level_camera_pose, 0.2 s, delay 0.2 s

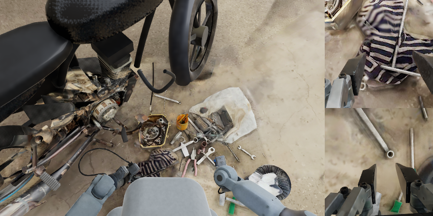R 348 1365 348, 22 94 26, 96 -26 13, 26. L -89 1341 362, 48 76 43, 64 3 -77, 60. Camera 1475, 2 88 48, 100 -2 0
R587841337522594526596474513026 L478835340548576543564503423060

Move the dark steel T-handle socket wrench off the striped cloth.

R597847338528595516594470513023 L485843343550579534554502416044
